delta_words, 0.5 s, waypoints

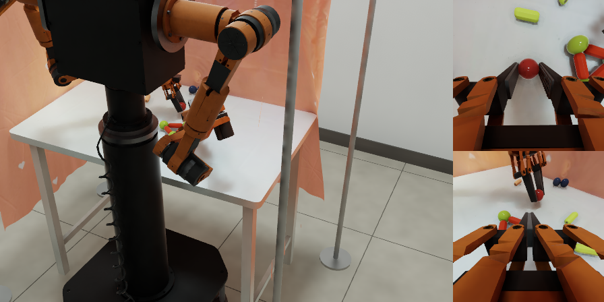R -142 989 1722, -35 52 78, 91 0 41, 0. L -171 1015 1847, 39 92 -9, -22 0 -98, 34. Camera 1056, 0 55 84, 100 0 0

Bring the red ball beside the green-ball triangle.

R right 0 L right 1 down 6 close 5
